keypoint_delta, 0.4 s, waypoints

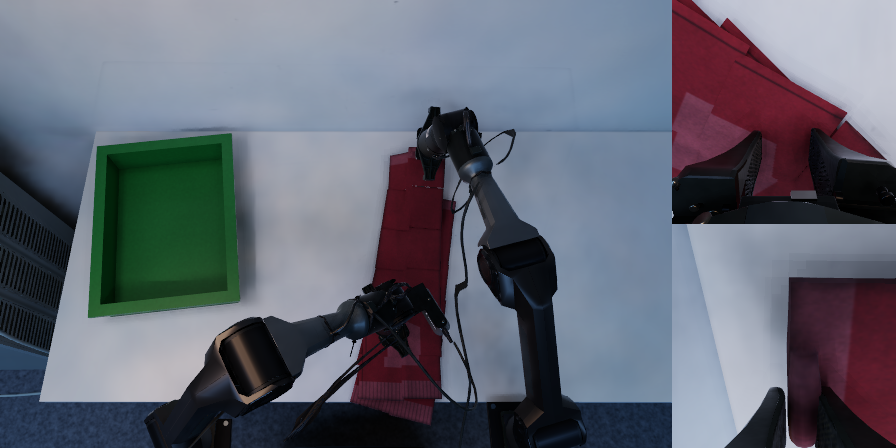R 185 1002 555, -9 93 34, -9 34 -94, 11. L 95 1043 190, 4 100 3, -48 -1 87, 33. Camera 1063, 0 93 36, 100 0 0

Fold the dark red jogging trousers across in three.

R509430457502505487502497509 L500505499496500502501500494
